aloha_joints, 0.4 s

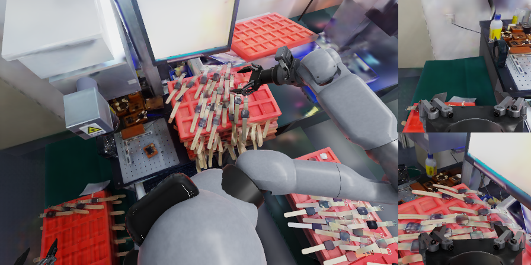R joints 10 -50 -33 121 74 -27 -53, 297 -448 585, 72 25 -64, 45 -88 16, 90. L joints 134 -51 -112 -122 -52 35 51, 296 449 461, 73 -32 -60, -39 -92 2, 90. Camera 25 -31 1166, 31 -25 -92, -65 -76 -1
[2.344, -0.894, -1.954, -2.137, -0.905, 0.609, 0.884, 1.00, 0.178, -0.872, -0.579, 2.112, 1.284, -0.477, -0.927, 1.00]

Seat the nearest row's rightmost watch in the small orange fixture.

[2.344, -0.894, -1.954, -2.137, -0.905, 0.609, 0.884, 1.00, 0.002, -0.936, -0.461, 2.201, 0.917, -0.167, -0.936, 1.00]
